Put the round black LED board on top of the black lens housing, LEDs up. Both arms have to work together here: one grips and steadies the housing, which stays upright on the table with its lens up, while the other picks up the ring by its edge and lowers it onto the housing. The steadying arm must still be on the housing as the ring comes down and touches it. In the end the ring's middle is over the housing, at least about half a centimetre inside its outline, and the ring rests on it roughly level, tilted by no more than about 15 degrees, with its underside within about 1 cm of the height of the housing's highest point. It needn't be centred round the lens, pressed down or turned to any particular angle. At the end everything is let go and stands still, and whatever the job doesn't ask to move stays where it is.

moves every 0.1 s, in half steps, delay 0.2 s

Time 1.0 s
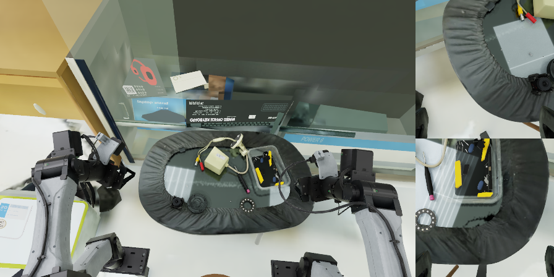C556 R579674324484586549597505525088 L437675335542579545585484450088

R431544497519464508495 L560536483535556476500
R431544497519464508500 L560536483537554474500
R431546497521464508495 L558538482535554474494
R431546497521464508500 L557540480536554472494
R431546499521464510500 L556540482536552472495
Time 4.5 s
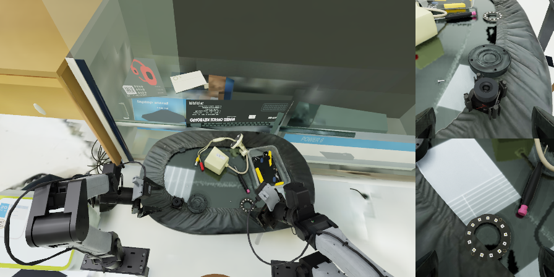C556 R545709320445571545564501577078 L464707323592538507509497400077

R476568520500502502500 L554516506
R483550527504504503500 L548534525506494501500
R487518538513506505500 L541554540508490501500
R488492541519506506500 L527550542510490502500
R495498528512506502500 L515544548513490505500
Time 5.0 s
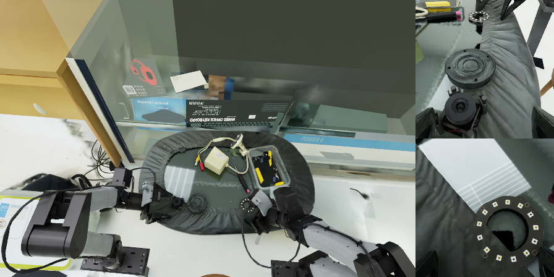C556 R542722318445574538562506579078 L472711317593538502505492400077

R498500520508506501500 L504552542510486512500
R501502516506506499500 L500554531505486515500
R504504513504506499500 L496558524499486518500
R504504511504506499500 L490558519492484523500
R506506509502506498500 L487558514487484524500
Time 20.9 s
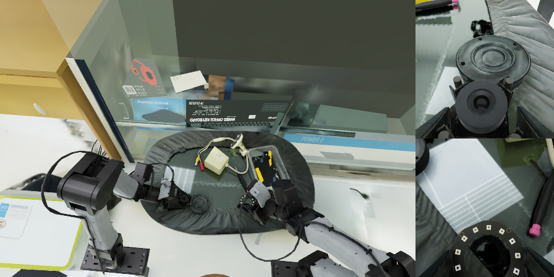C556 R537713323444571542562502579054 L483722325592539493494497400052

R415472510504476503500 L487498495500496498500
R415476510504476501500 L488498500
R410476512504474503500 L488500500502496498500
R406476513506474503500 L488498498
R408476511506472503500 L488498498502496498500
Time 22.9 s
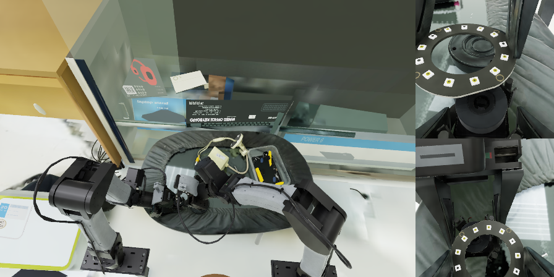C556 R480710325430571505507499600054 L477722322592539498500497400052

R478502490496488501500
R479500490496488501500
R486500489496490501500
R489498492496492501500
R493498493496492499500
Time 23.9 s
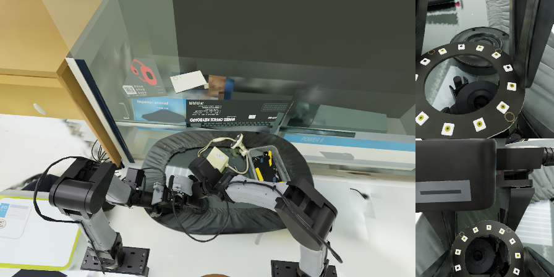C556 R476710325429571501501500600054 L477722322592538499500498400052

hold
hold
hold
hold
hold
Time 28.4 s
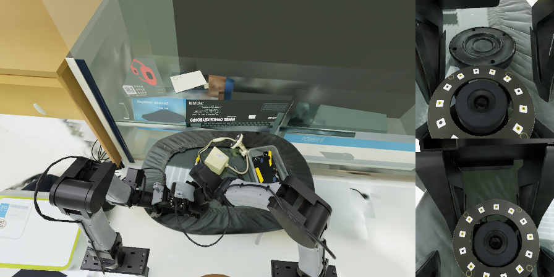C556 R478718322432574498500503600075 L477722322592538499500497400052

R486464510504498509500 L500500502500498502536
R492452509504498509500 L500500502500498502536
R513432505503498507500 L500498500500500500520
R533416498
R533416498501498504500
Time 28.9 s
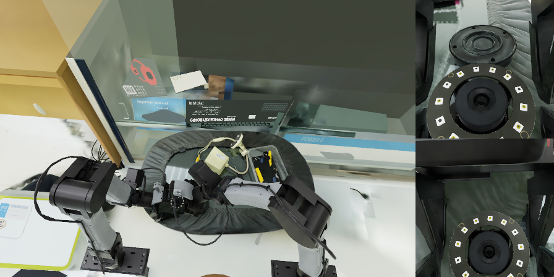C556 R477716323431572499500502600075 L477722322592539499500497400087

R545422498 L492494500
R558434493 L482490501
R563442489 L475488501
R572442487498494502500 L465476500
R575452480498492500500 L462466495503504496500
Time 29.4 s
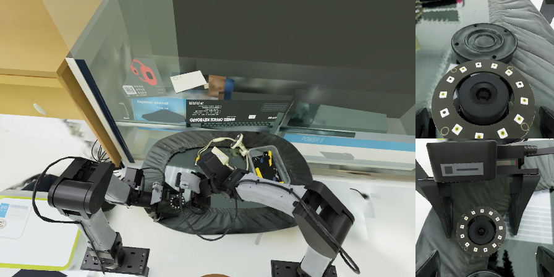C556 R483702325430571501502500600075 L475722323592540500501496400087

R562474475494492499500 L471466492505506495500
R548484474494492497500 L476458487503508494500
R533492476494492499500 L481452482501508492500
R531494477494494499500 L480446488503506493500
R526492480496496501500 L488456490503504493500
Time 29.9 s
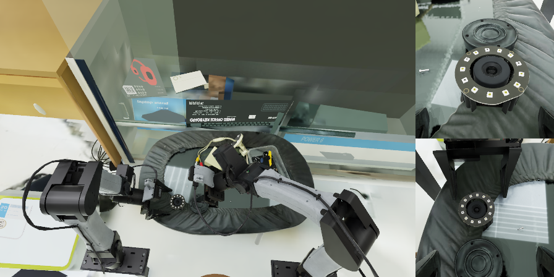C556 R493694325429570501501499600075 L468719324591541500502496400087

R520492481 L494460487501504492500
R514494482 L496464489501504494500
R511496484 L496462497503502494500
R511496484 L496462501503502494500
R508496487 L496464499503502494500
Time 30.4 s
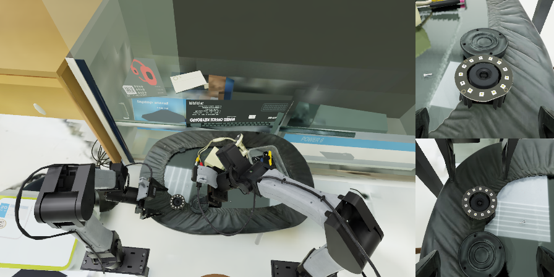C556 R495693325429571500501500600075 L466713323591541499501496400087

R503496493 L496466499501500494500
L496466499503500494500
L498470500503500494500
L500476502503500494500
L500482502503500494500
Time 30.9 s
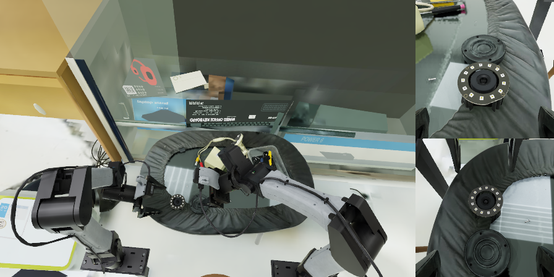C556 R496693323429570498499501600075 L464709323591540499500496400087

L502482502505500495500
L501484504505500495500
L501484504505500495500
L501486504503500494500
L501488504
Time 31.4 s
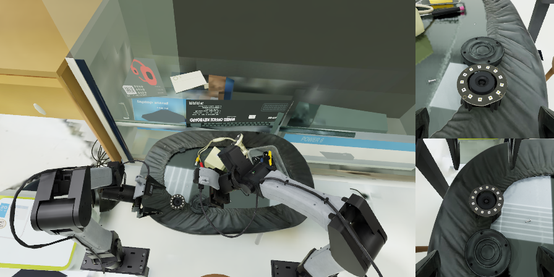C556 R496693323429570498499501600075 L464708322592540498500496400087

L504490503
L504492501
L502494500
L502496500
hold
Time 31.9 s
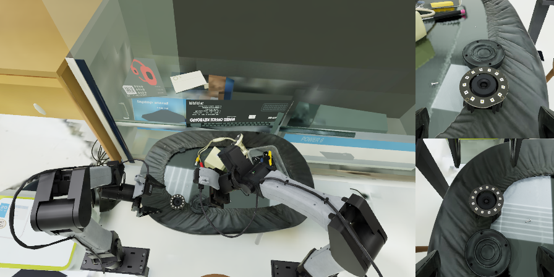C556 R496693323429570498499501600075 L464707323592539499500497400087

hold
hold
hold
hold
hold
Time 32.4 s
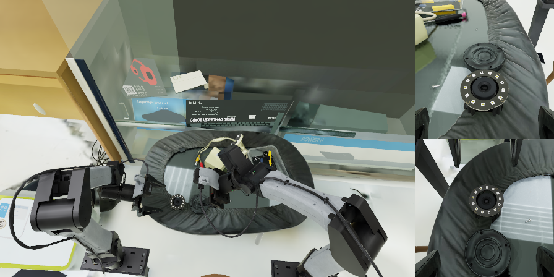C556 R496693323429570498499501600075 L464707323593538499500497400087

hold
hold
hold
hold
hold
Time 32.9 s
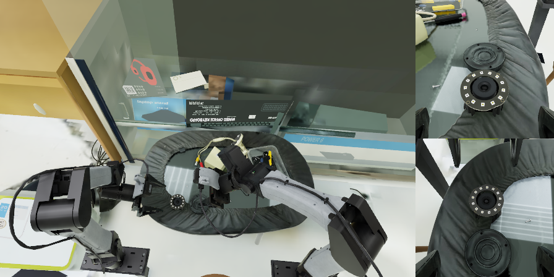C556 R496693323429570498499501600075 L464707323593538499500497400087

hold
hold
hold
hold
hold
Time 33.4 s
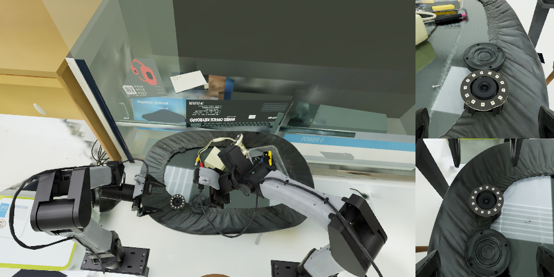C556 R496693323429570498499501600075 L464707323593538499500497400087

done
